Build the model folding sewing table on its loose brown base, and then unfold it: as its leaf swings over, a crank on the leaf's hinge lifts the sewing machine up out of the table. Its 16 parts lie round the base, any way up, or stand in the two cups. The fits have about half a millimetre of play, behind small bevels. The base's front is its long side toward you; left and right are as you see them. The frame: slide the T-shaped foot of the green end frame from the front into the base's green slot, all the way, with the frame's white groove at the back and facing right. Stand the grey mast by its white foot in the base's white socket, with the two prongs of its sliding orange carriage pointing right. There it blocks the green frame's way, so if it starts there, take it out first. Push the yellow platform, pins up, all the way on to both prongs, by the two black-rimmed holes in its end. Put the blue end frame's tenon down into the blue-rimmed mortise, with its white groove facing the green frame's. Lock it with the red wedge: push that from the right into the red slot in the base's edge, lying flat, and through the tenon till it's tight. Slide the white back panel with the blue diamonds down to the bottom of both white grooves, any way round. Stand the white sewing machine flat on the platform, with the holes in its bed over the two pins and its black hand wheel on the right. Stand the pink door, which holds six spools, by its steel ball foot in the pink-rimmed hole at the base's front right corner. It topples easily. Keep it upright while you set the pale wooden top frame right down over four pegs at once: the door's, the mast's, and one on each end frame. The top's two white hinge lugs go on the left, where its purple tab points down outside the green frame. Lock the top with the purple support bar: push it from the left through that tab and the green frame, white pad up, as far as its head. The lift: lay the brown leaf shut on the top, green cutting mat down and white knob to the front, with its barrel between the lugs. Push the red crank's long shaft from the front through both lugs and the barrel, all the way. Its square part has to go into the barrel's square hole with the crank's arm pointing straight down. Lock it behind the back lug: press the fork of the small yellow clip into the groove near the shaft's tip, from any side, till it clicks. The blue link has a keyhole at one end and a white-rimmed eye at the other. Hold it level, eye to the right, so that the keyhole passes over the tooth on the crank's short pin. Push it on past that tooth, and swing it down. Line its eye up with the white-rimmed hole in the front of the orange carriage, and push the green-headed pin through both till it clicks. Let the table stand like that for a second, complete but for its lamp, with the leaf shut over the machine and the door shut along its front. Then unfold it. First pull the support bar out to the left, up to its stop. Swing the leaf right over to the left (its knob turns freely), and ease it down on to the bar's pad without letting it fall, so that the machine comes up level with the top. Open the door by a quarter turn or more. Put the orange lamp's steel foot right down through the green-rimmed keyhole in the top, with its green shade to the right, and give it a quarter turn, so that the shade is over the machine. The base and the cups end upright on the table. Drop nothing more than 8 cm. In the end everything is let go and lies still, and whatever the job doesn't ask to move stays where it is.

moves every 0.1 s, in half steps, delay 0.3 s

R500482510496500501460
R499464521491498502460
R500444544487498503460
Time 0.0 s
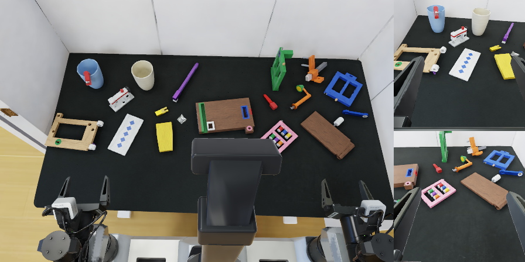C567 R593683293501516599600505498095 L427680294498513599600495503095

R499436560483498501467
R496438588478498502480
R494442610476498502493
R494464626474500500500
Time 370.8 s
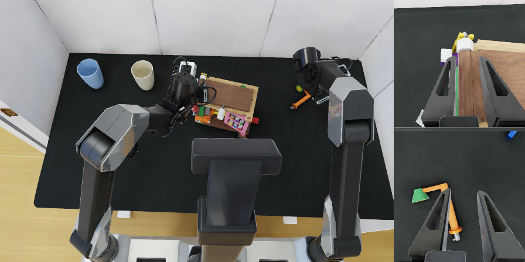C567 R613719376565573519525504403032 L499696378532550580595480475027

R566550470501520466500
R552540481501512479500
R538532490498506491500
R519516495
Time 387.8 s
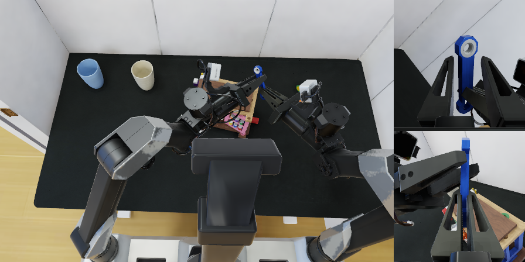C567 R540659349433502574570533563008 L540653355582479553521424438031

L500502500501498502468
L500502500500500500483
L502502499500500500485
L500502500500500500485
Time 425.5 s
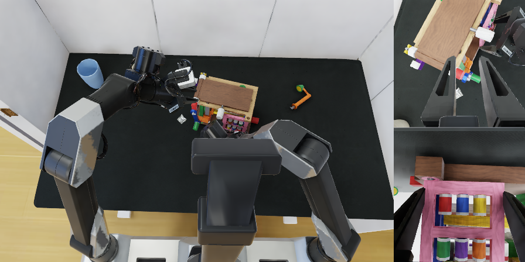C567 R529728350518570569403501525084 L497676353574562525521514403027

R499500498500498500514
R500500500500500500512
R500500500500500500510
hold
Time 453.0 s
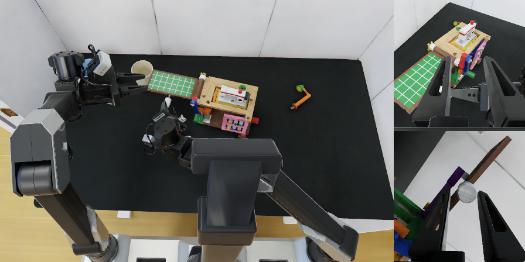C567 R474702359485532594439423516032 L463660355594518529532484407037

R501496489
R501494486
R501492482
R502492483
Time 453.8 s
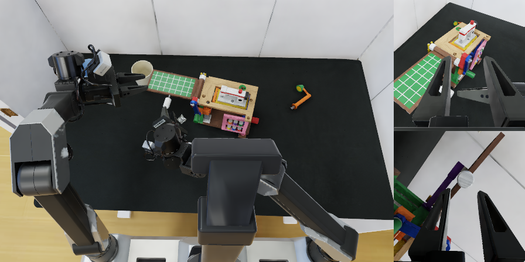C567 R475700354485532594438423516032 L463660355594518529532484407037

R510500500497506513540
R518502501495512522540
R530494499491518530540
R536486497489522540529
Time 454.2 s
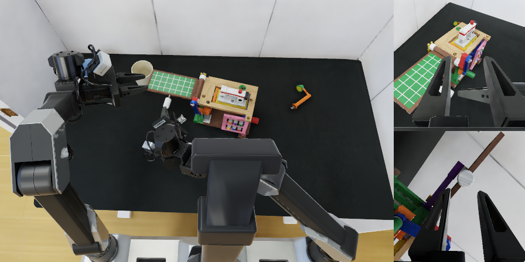C567 R475701354485532594442421518047 L463660355594518529532484407037

R544472490486524547516
R550464488485528551505
R553462486487530551500
R553462483489532550500
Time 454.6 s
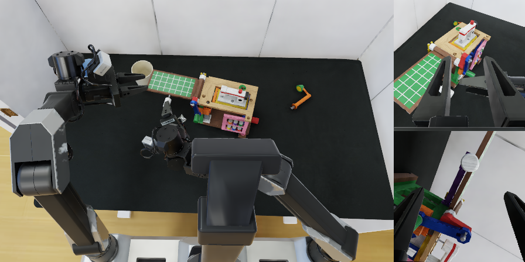C567 R483698352490537592479408534094 L463660355594518529532484407037

R555474479489532550500
R556480480491532549500
R556490478492532548500
R555498476494532546500
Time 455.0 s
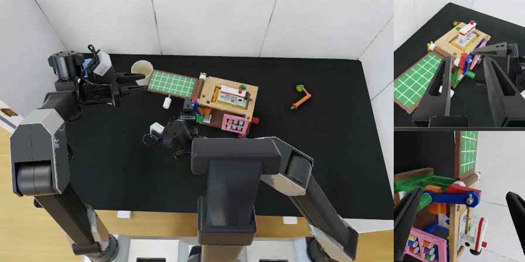C567 R494692349497542591526413541094 L463660355594518529532484407037

R554506474495532545500
R553512473496534547500
R554520474496536547500
R555526476498536545500
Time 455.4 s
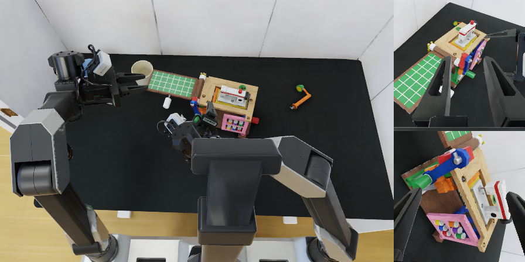C567 R505691345503545589567432532094 L463660355594518529532484407037

R556534478501536546500
R556538478502536544500
R555542479504536543500
R553544483504536543500
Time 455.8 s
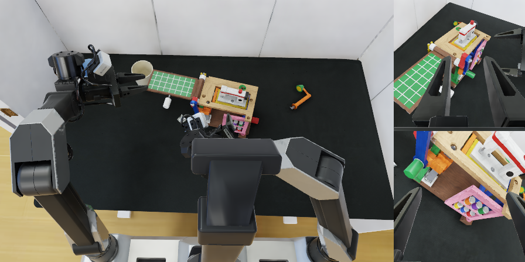C567 R513696340509547588591459513094 L463660355594518529532484407037

R548548492502530534500
R541548500501524527500
R529540510501516517500
R521534516499508506500
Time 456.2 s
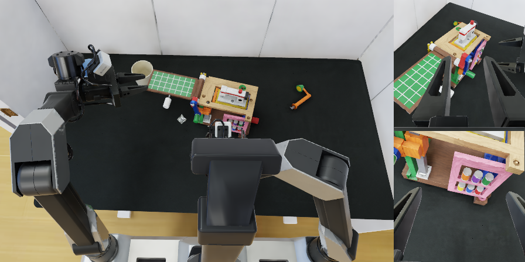C567 R523704337515549586599491488094 L463660355594518529532484407037

R510520512
R507510505
hold
hold
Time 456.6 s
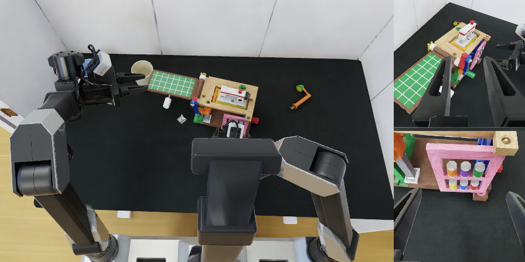C567 R527710339518549585598500479094 L463660355594518529532484407037

hold
R504512515
R507518528
R509518527
R506516521
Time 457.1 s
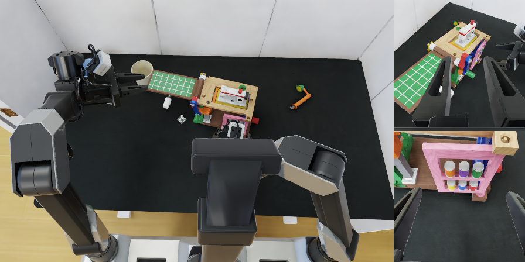C567 R527711341518549585598500480094 L463660355594518529532484407037

R504514517
R505512516
R506510513
R504508512
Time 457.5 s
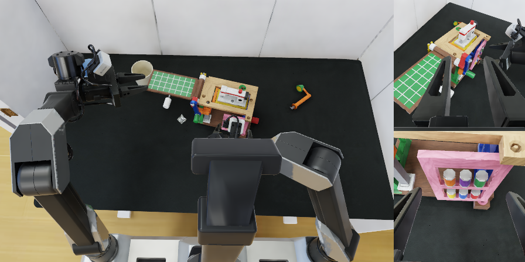C567 R528713345518549585598500479094 L463660355594518529532484407037

R504508512
R503508513
R503508513
R501506507
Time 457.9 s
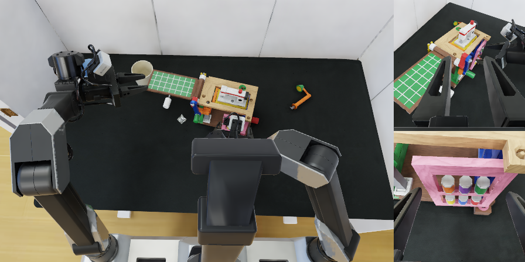C567 R529715348518549585598500479094 L463660355594518529532483407037

hold
hold
hold
R500500503501500502460
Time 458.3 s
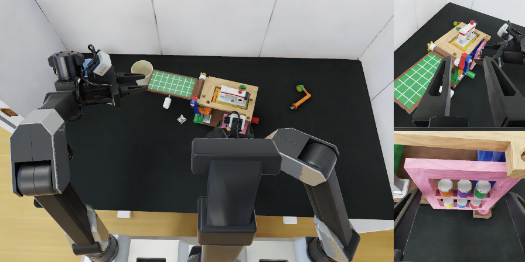C567 R530716349518550585598499479094 L463660355594518529532483407037

R501500502501500502460
R500500500500500500460
R500500500500502500460
R502500499500500500460
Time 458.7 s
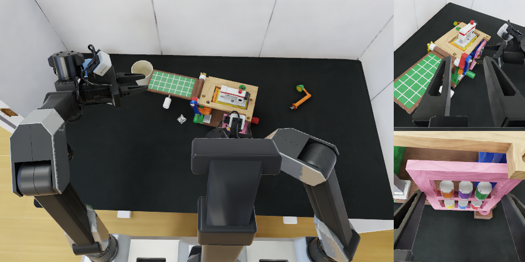C567 R529716349518549585598500479083 L463660355594518529532483407037

hold
hold
hold
hold
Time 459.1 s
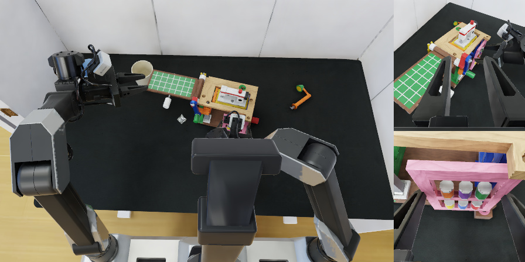C567 R529716349518549585598500479083 L463660355594518529532483407037

R499500498500494500490
R500498497500488500490
R501500494500482503490
R499500493500478503490
R501500492501476502490
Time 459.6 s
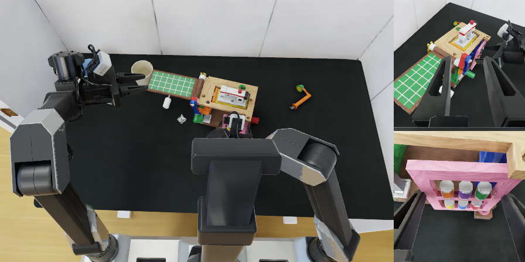C567 R529716349515549586599499484083 L463660355594518529532483407037

R502500490500474500490
R502500490498472501490
R504500489498470501490
R504500489500468503490
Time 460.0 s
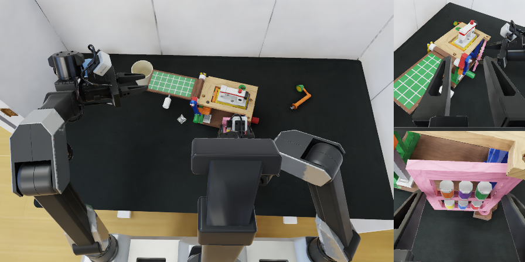C567 R529716347497549587600499504083 L463660355594518529532483407037

R506500488501468502490
R507500489501470502490
R507500489498470501490
R507500489498470501490
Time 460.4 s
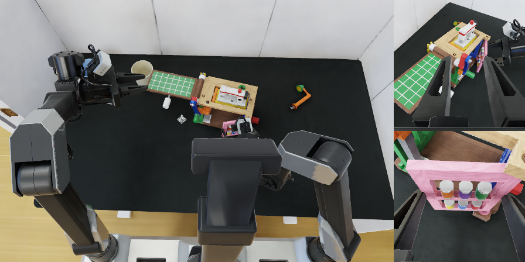C567 R529716345479549585597499524083 L463660355594518529532483407037

R507500489500472500490
R505498493500478500490
R505500496500484500490
R503502497500492500490
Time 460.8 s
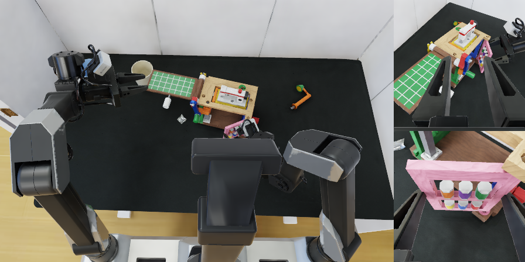C567 R530716343460549577589500546083 L463660355594518529532483407037

hold
hold
hold
R500498500500500500514
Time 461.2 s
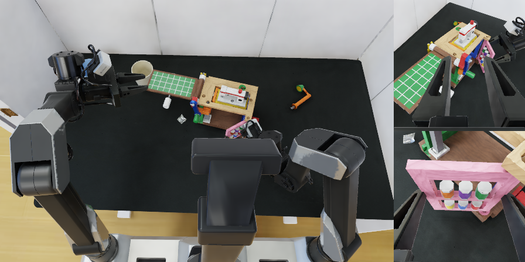C567 R531716343456549575586500551083 L463660355594518529532483407037

R500498500500500500512
R500500500500500500510
hold
hold
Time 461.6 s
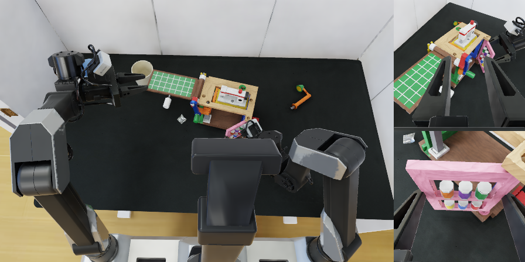C567 R531716343456549575586500551093 L463660355594518529532483407037

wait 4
R504494489
R508488481
R511484476
R511484478
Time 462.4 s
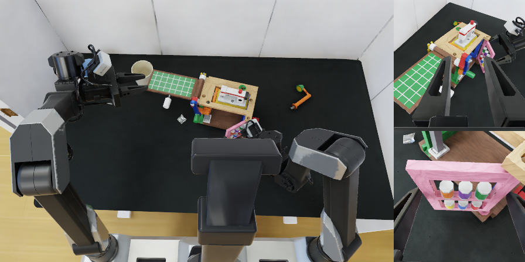C567 R531716342456549575586500551094 L463660355594518529532483407037

R508486481
R506488485
R504492489
R505494491
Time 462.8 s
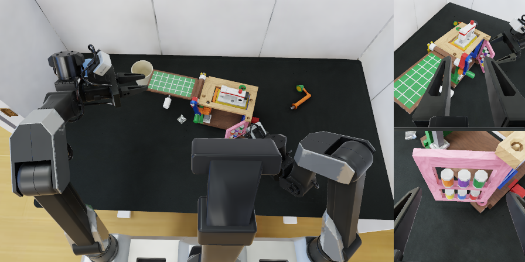C567 R534713338456549575586499551094 L463660355594518529532483407037

R506494488
R507494487
R506494488
R502494493
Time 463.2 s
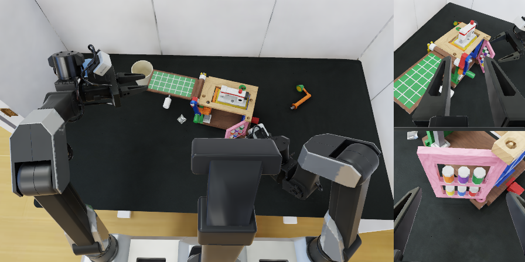C567 R535712336456549575586499551094 L463660355594518529532483407037

R499496496
hold
hold
hold
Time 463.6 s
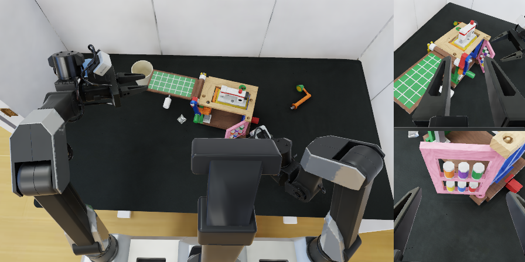C567 R535711335456549575586499551094 L463660355594518529532483407037

hold
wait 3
R508484514499504511500 L517518502500502503463
R517470527498508523500 L534536504501502507463
R534450542499514534500 L555558502500504510478
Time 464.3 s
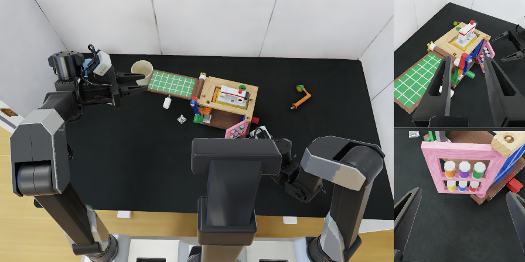C567 R535711335456549575586499551094 L463660355594518529532483407037

R543440547500516541500 L570572497500506513500
R548436546501516540500 L587584486500508516500
R548436541503514536500 L598590475501508517500
R538448528503510526500 L601590457504510517500
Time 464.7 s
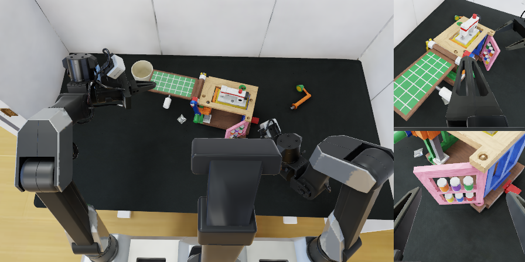C567 R541702341450539577586524544094 L475671356592526528532488406000

R530462522504508517500 L598590444504512517500
R516480513502504509500 L589582436505510516500
R508494507 L582574433505510516500
L573560444506508513500
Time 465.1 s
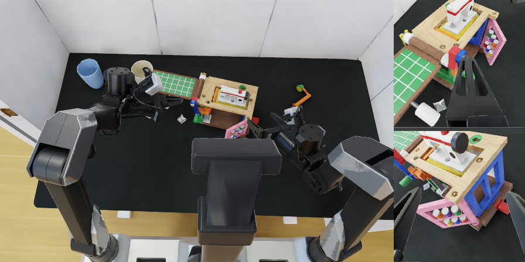C567 R547693346449529581584538539094 L491686350590536526529496404000

L564550458503506510500
L551538477501504504500
L539528491
L520518499
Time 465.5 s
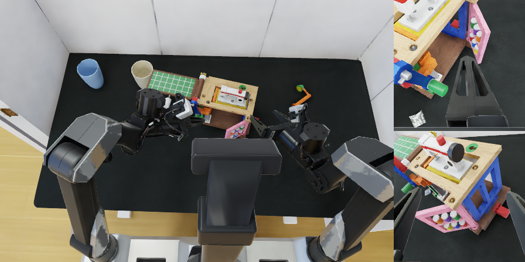C567 R547692347449528581583539539094 L506697341587543525526504403000

L508510501
hold
hold
hold
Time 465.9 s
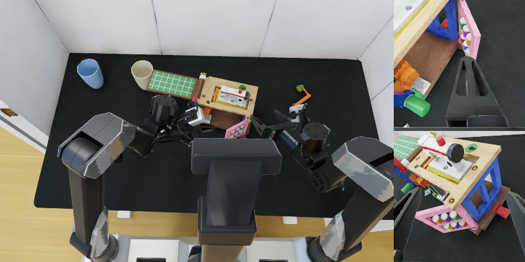C567 R547692347449528581583539539094 L510701339587544523524503403000

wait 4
L518508506
L537516511
L544524510
L545528508
L532522502
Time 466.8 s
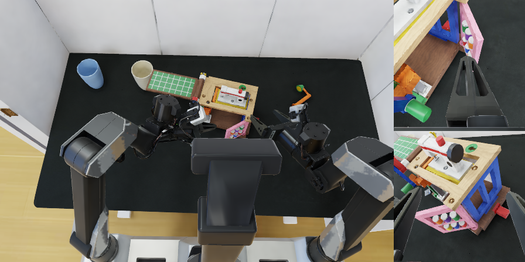C567 R547692347449528581583539539094 L514702341587543524525504403000

L523514494
L516508482
L514502473
L516502466
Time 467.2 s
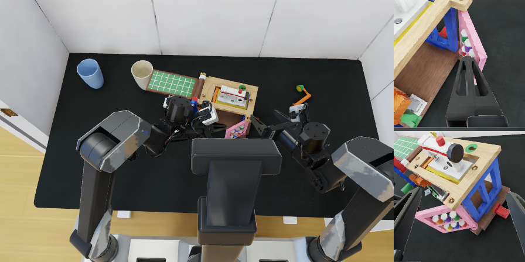C567 R547692347449528581583539539094 L521705341587543524525503403000

L521502465
L532500464
L539500463
L530502473
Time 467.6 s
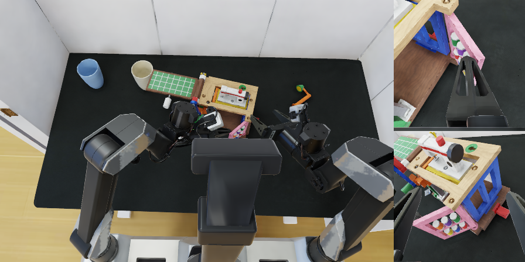C567 R547692347449528581583539539094 L524706337587543524525503403000

L526504481
L527502489
L528502487
L520502489
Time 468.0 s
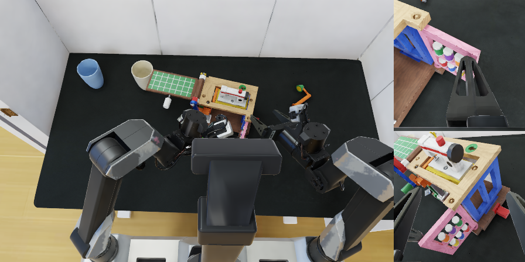C567 R547692347449528581583539539094 L531706332587543524525503403000

L515504496
L514502499
L516502497
L513504497
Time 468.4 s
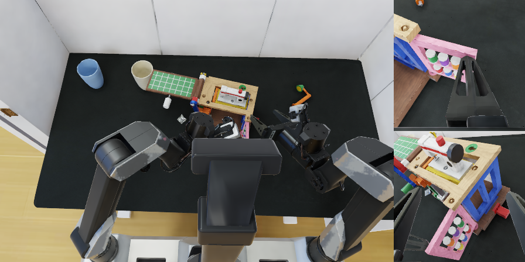C567 R547692347449528581583539539094 L535705330587543524525503403000

L513502497
L513504497
L509502498
L502504499
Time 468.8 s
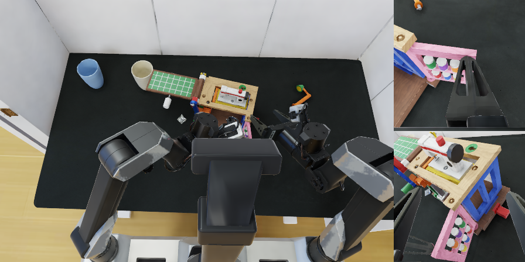C567 R547692347449528581583539539094 L538705330587543524525503403000

hold
hold
L485498497
L472496494
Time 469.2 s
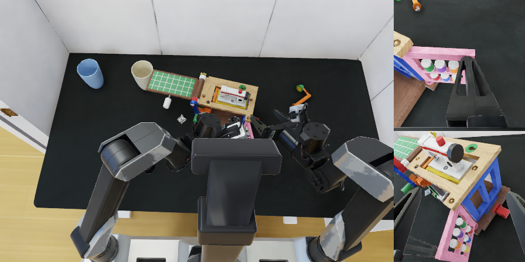C567 R547692347449528581583539539094 L539706330587543524525503403000

L467490494
L471486495
L476486496
L483490498
L486492499
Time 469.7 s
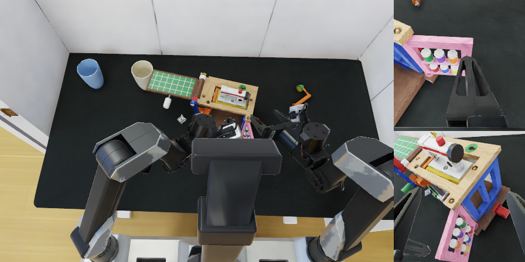C567 R547692347449528581583539539094 L534705328587544523525503403000

L485494497
L483492495
L482492497
L485492497
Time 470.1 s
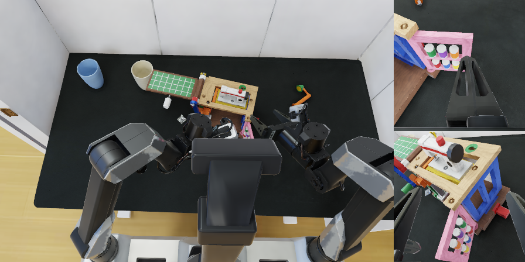C567 R547692347449528581583539539094 L532703328587543523525503403000

L489494499
L494496499
hold
hold
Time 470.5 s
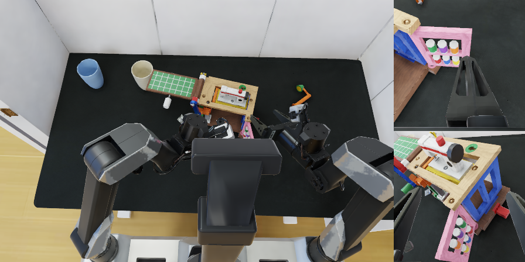C567 R547692347449528581583539539094 L530702327587543524525503403000

hold
hold
hold
hold
hold
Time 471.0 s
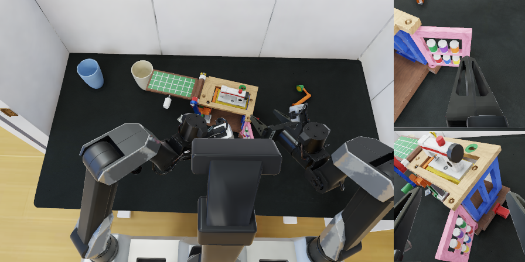C567 R547692347449528581583539539094 L529702327587543524525503403000

R508516517493510501460
R518530535486520499460
R530550553479532496460
R539560564476540496468
R550574568473548496481
R558580569472556494494
